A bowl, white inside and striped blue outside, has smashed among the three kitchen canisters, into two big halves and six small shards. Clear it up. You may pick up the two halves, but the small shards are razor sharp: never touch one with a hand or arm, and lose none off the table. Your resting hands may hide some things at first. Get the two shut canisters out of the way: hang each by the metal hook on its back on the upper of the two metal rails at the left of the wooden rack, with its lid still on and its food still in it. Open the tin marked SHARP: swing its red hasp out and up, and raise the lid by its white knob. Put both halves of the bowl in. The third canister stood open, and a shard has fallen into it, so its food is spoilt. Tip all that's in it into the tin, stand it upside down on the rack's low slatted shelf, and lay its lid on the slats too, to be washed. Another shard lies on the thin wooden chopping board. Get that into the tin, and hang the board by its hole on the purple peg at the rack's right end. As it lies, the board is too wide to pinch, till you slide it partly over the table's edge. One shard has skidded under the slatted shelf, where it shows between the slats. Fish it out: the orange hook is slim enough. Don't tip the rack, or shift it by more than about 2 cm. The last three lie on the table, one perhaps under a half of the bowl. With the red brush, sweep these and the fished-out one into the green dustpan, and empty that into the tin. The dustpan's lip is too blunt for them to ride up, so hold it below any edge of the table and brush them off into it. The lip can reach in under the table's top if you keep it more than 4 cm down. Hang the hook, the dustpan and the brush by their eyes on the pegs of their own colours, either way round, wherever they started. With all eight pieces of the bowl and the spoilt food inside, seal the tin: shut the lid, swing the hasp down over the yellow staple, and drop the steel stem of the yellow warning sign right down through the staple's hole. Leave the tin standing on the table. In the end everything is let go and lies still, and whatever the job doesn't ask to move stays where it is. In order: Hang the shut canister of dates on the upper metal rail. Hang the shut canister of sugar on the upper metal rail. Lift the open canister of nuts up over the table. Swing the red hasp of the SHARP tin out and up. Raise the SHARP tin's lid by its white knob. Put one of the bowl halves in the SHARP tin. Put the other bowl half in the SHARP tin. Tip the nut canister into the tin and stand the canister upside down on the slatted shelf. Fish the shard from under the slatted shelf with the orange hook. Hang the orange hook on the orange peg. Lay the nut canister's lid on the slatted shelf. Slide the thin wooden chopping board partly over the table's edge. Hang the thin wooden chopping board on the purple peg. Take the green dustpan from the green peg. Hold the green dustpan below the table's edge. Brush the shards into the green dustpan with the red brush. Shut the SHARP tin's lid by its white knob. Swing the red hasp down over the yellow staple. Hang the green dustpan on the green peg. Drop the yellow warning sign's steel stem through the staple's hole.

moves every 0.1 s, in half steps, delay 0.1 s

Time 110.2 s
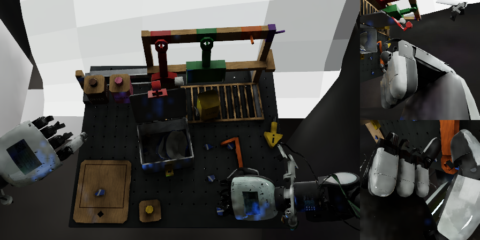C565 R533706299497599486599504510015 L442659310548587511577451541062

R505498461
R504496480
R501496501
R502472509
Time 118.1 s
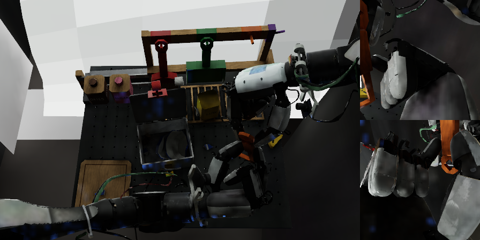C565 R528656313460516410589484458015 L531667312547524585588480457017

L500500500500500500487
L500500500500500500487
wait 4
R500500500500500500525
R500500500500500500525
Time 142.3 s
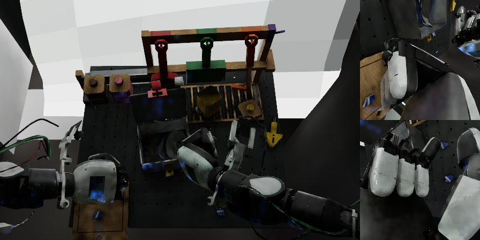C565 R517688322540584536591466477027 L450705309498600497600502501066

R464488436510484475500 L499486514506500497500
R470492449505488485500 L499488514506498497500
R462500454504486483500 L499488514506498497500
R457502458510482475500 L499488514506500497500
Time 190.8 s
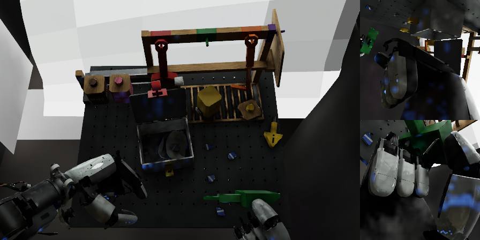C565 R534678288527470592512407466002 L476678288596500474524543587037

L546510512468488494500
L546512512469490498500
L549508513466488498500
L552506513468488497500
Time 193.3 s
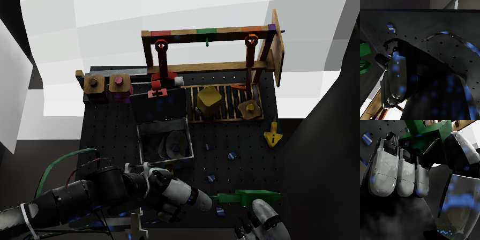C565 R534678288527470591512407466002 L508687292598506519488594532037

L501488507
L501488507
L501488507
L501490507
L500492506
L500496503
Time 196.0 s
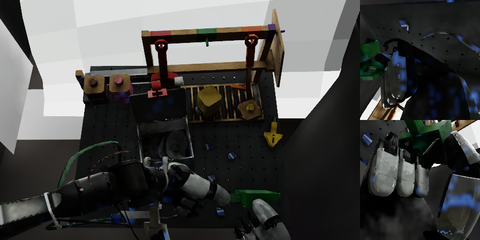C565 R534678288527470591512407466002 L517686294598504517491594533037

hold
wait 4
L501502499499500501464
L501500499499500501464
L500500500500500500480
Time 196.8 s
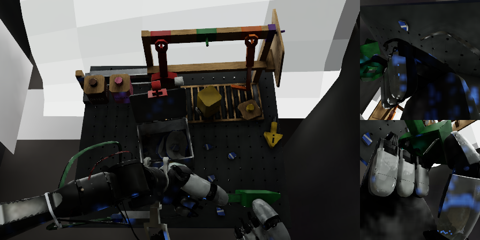C565 R534678288527470592512407466002 L518687294598505517490594532019

L500500500500500500485
L500500500500500500485
L500500500500500500485
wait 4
R500500500500502500537
R500500500500502500537
R500500500500500500528
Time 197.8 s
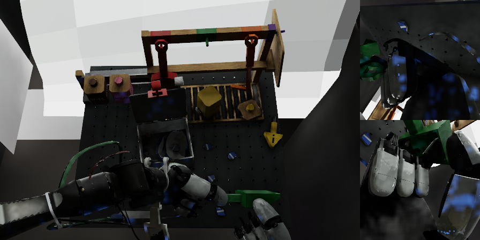C565 R535678288528469591511407465018 L517687294598505517489594532019

R499502499497498500517
R499502499497500500511
R499502499500500500508
R500502500500500500506
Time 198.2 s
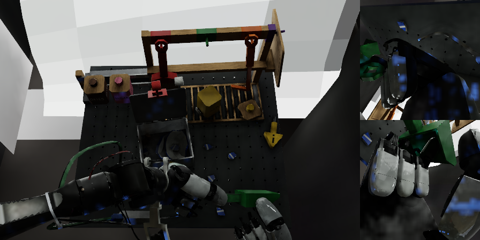C565 R534678288528470591512407466030 L517687294598505517489594532019

R500504500499498499505
R497502500499498499505
R499502501500500500505
R491510478
R487518455
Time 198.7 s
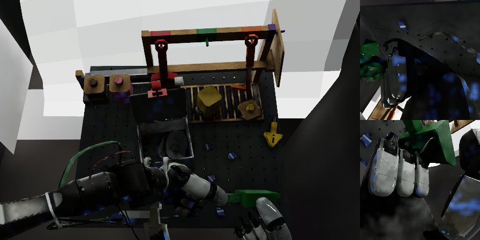C565 R534677287528468590511408463031 L517687294598505517490594532019

R485524441
R484526437
R518512457
R552500477
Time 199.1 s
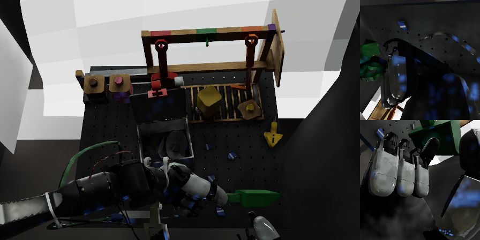C565 R533681277528470591514407465031 L517687294598505517490594532019

R574488493
R551490500500498492500
R546484507502500496500
R556478512501502504500
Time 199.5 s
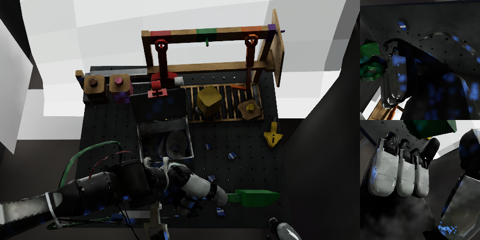C565 R544678276530471591515407465031 L517687294598505517490594532019

R566474514501502501500
R558462526501506510500
R545452535500510518500
R524462527502504511500
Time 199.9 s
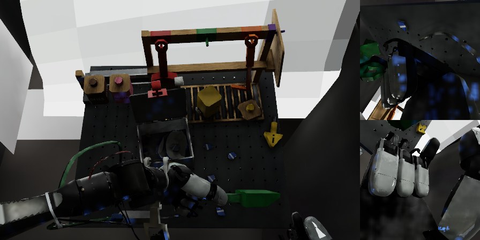C565 R556672280541477589524409466031 L517687294598505517490594532019

R518460527499506514500
R522456531496512525500
R522448534496514525500
R522448534494516524500
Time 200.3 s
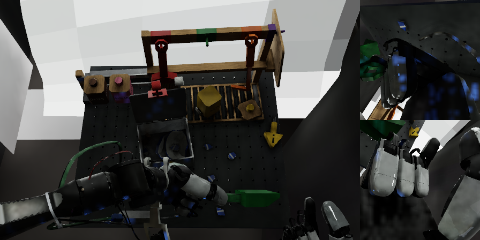C565 R561664286553489584537414465031 L517687294598505517490594532019

R521456530490516522500
R524462527489516521500
R528470526491518516500 L481486482498494489490
R531476526491518514500 L461472462494488478490
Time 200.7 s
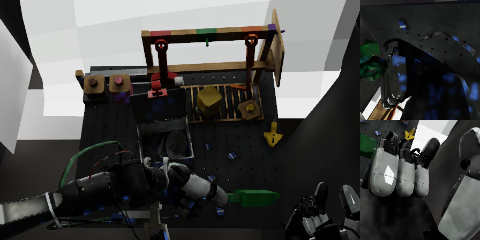C565 R566659291565508576549419467031 L518685293598502518493594532019

R523484520494514508500 L458478465495490483490
R530494527494514508500 L473482470493488480490
R545510538489522515500 L493478468489486470490
R547518552488522516500 L511476461486490464490
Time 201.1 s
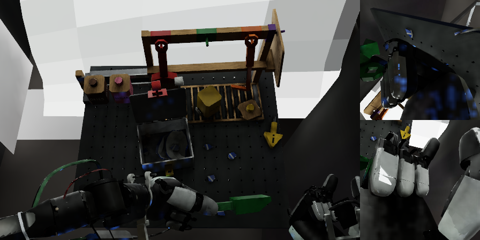C565 R572660295573522565554422467031 L513681287595486527506596527019

R541524560488520519500 L516480464485492465490
R519530566489512521500 L520484471482492465490
R502536571487508522500 L523488477481492466490
R494526548492504515500 L515496484487496479490
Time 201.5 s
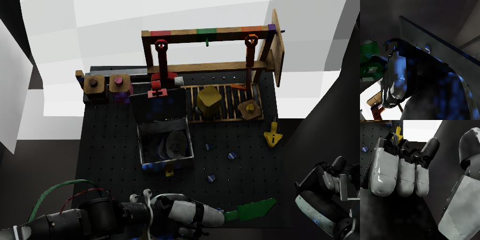C565 R577665307575537555560427467031 L516678281588468535528595516019

R483518547492500515500 L516498485488498481490
R471520555488498519500 L518498490484494476490
R472512552491498516500 L516498491487494479490
R466506552491496516500 L516502488487496482490
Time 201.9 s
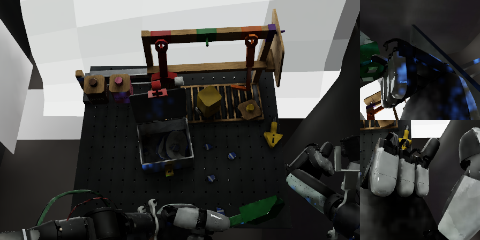C565 R573668316570549552569433471031 L519677279582461542540591508019

R459504556489492518500 L518504490485496481490
R454498563490494522500 L518504490484496479490
R449492559490494522500 L516506488483496481490
R444488558490492519500 L515508489483498481490
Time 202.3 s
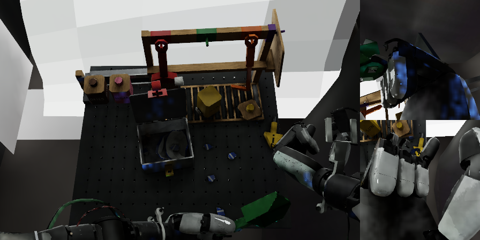C565 R566668326561561550577440478031 L522678277574455550551586501019

R442486558490492519500 L513508488484498479490
R460490539494494514500 L511506488494502487490
R457488536494494514500 L511508488491498487490
R448486538489494518500 L510510491487496485490
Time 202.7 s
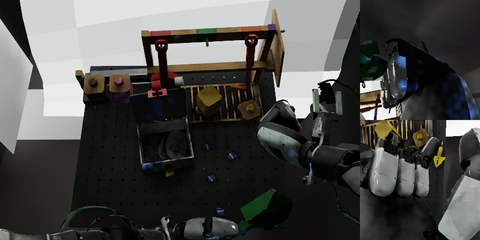C565 R557666334552570548584448485031 L524679276569452554560580495019

R441482548489494521500 L512512492481494482490
R454486536494494514500 L509510489489498488490
R453488531492496512500 L508510491488498487490
R444488534488496516500 L506512492484494485490
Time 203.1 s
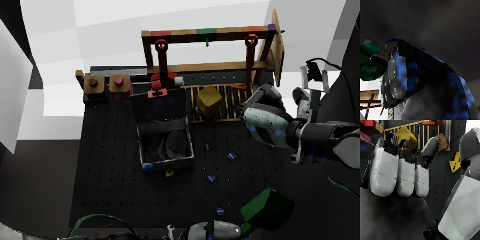C565 R548663341542579545590458489031 L525681275562452562568573489019

R435482542489496521500 L508516488484494482490
R449486530494496514500 L506512486489498488490
R448488525492498512500 L506512486489498488490
R439490528488498516500 L505516488484496485490
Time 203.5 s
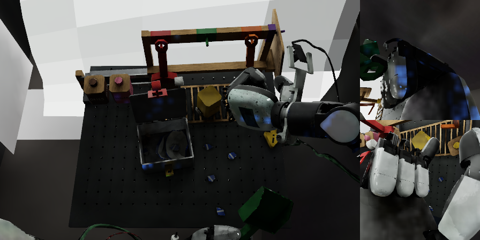C565 R538660347533586540594468492031 L526684273556453568574566485019

R431486534488498519500 L505518488481494482490
R448488523492498512500 L505514485489496488490
R445490520491498511500 L505514485489496488490
R435490520488500516500 L501518486485494486490
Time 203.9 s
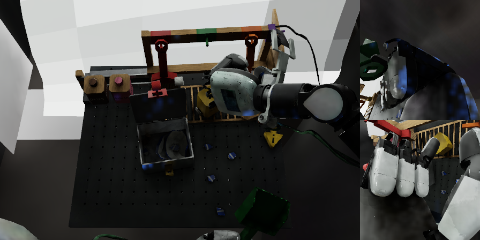C565 R528658351523591533597477495031 L527687272548455575580557482019

R428486527486500518500 L502520485483494483490
R444488518492498512500 L502514485488496489490
R443488514491498511500 L502514482488496489490
R434490513486500515500 L500518482484494485490
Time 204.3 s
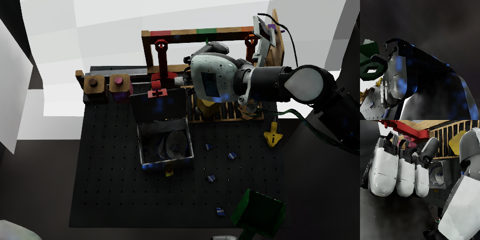C565 R517657355514596525599487495031 L526690270542460582585548480019

R427486520486500518500 L498522480483492483490
R443488511491498511500 L501516483488496489490
R441494509491496508500 L500516482488496489490
R431500513487496509500 L495520480487494485490
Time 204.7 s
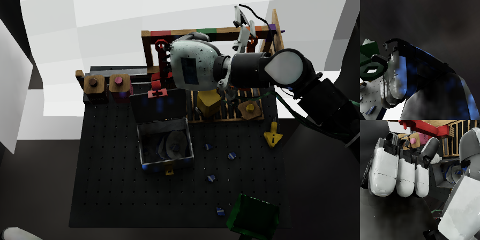C565 R505655357505598518600495496031 L526694267535466587590538479019

R428502519484498509500 L496522474483492483490
R418512514483492505500 L496526469481492485490
R417522512483486502500 L495524470481490482490
R419528511483486499500 L495522470481490482490
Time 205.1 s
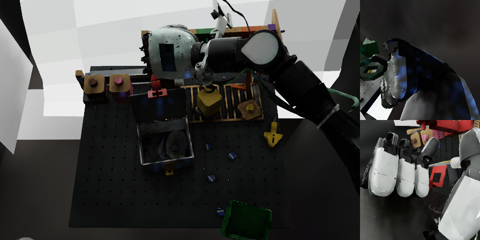C565 R492656361500600507600500499031 L524699263525474593595525481018

R444518507489490499500 L497516479488494489490
R470508503497494500500 L492520470485492486490
R489502499 L482530462477488480490
L480542451473484476490
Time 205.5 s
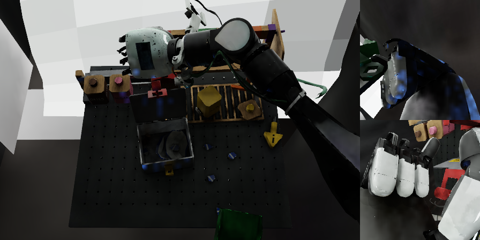C565 R484658361500600502600500505031 L522704259516484597598513486018

R503502503 L481550442473484479490
L491532460485490486490
L499540472493496493490
L500556482496498493490
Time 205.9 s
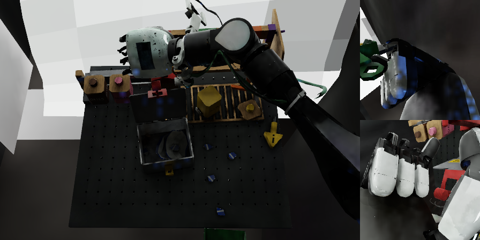C565 R484658361500600502600500504031 L519712251508496600600501492018

L498558486497496497490
L499564484
L503562489
L505558493
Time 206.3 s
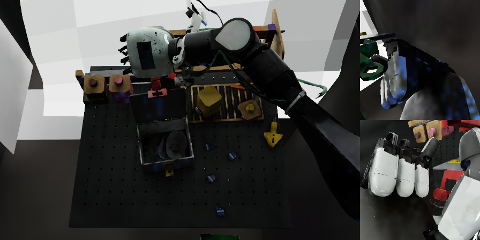C565 R485658362500600502600500504031 L518725250506499600600500494018

L504540507
L503524516
L502516520
L503508516
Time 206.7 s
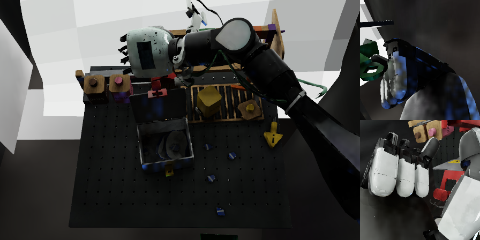C565 R485658362500600502600500504031 L518732253506499600600500494018

L503500516
L505498514
L503498516
L502500517
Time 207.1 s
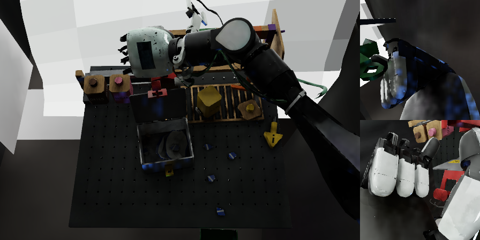C565 R485658362500600502600500504031 L518733256506499600600500494018

L502500517
L502500517
L502498511
L501498504
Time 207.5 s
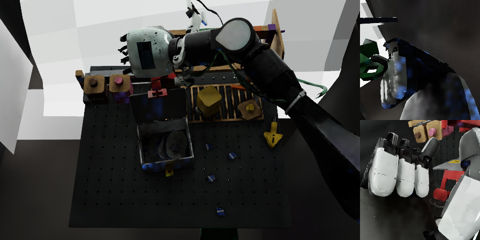C565 R485658362500600502600500504031 L519733258506499600600500494018

hold
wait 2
R501508510499502501500
R502514520
R504518523499502501500
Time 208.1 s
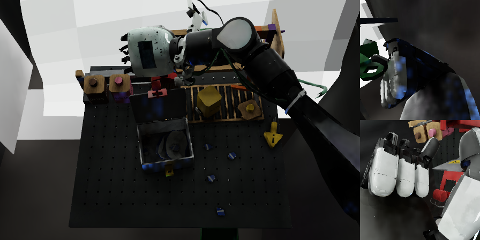C565 R486660364499600502600501503031 L519733258506498600600500494018

R500514518
R497512511
R495510510
R495510510
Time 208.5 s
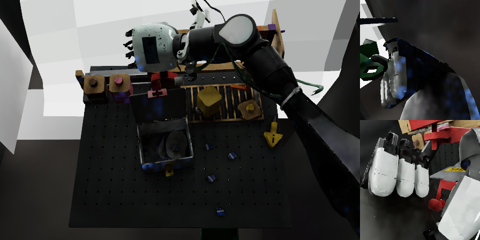C565 R486662367499600502600501503031 L519733258506498600600500494018

R495510510
R495510510
R497508505
R496504501
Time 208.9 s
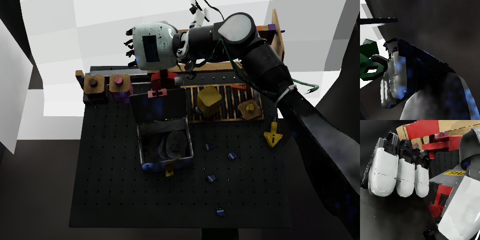C565 R486664369499600502600501502031 L519733258506498600600500494018

R496500498
R496500498
hold
R499500499499500501467
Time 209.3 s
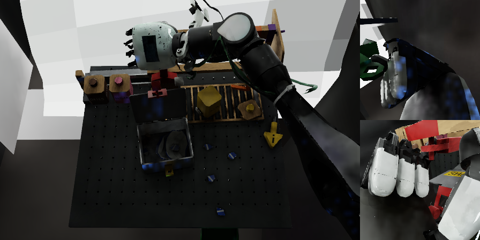C565 R486664369499600502600501503031 L519733258506498600600500494018

R499498499499500501467
R499500499500500500482
R500500500500500500486
R499500499500500500486
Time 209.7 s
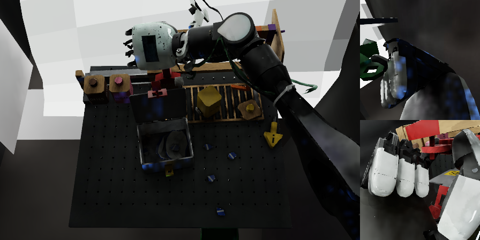C565 R486664369498600501600502503017 L519733258506498600600500494018

R499500499500500500486
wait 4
R501490483
R505482466
R526466472
R547452490504498502490
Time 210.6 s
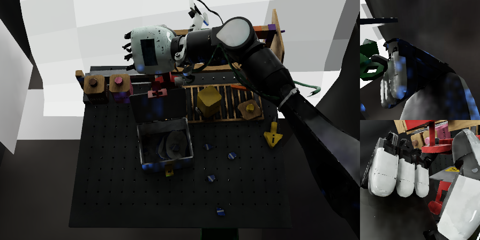C565 R486662363499600500600501504017 L519733258506498600600500494018

R568454501507500505490
R583468503507502505490
R576482501
R573492491503502503490
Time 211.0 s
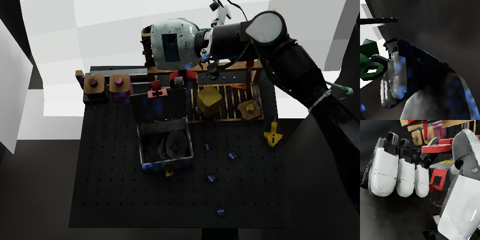C565 R499655364497600503600503503017 L519733258506498600600500494018

R575494484505500503490
R572496479505500503490
R567504464505500503490
R558510448507500505490
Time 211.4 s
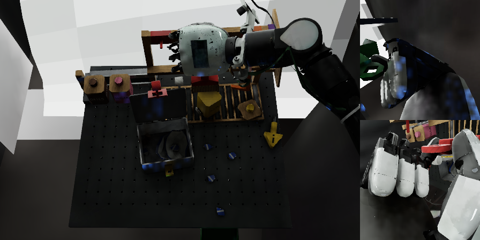C565 R511655360495600508600504504017 L519733258506498600600500494018

R546512443505500506490
R529526439505500506490
R515536439507500505490
R508540437505500503490
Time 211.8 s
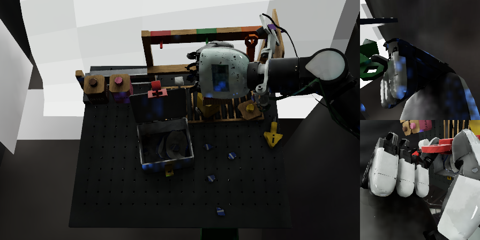C565 R516659349491599514600508505017 L519733258506498600600500494018

R499550448503500503490
R495556464501500501490
R496554474
R498534483499502501490
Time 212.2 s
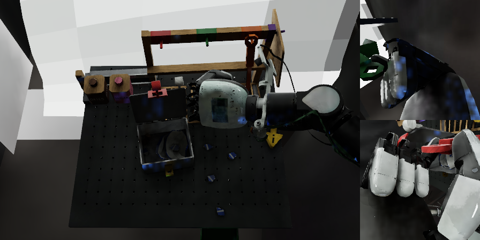C565 R515669341490598516599509507017 L519733258506498600600500494018

R496526490
R495526494
R493526495
R492524494500498500490
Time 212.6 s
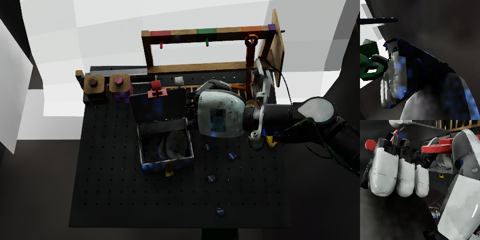C565 R515674340490598516599509505017 L519733258506498600600500494018

R490518495
R492516497
R492514497
R493514495
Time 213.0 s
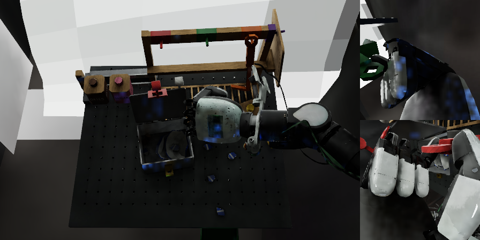C565 R513677339489598517599510507017 L519733258506498600600500494018

R495514497
R496510498
R497504500
hold
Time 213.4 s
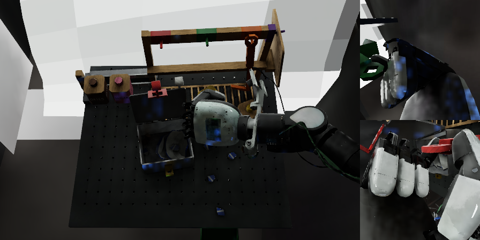C565 R512679339490598516599509507017 L519733258506498600600500494018

hold
hold
R497510503503496500490
R497522503506492500490
R497532503503492500490
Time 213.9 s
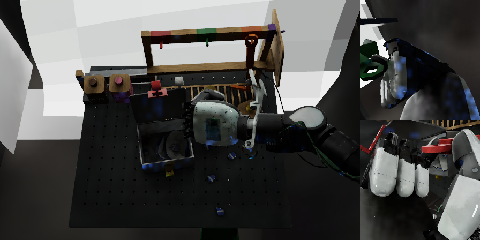C565 R512680340489597519599510509017 L519733258506498600600500494018

R497536500501490499490
R498522489500494500490
R500510476
R504502453
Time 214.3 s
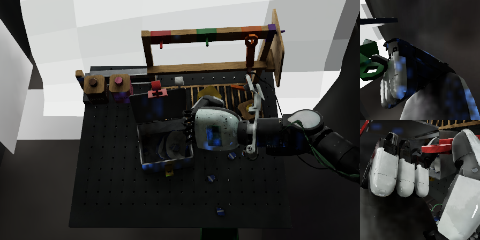C565 R512684339488597520599509513017 L519733258506498600600500494018

R505500434
R511500426
R513500424
R514500423
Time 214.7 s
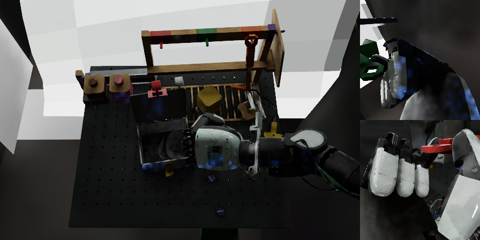C565 R512684326487597520599510514017 L519733258506498600600500494018

R514500423
R513500421
R511500423
R510500421
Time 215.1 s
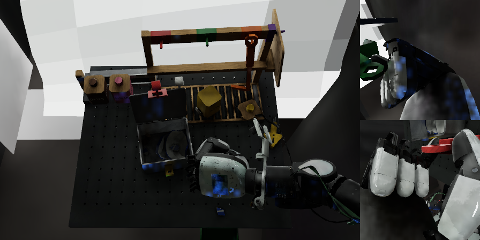C565 R514684312487597520599510514017 L519733258506498600600500494018

R510500421
R511500423
R511502426
R509502433
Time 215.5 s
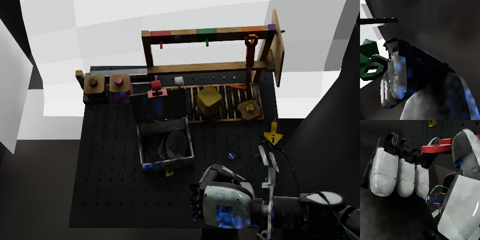C565 R516685299488597521599509514017 L519733258506498600600500494018

R508500437
R506500444
R506502449
R506502452
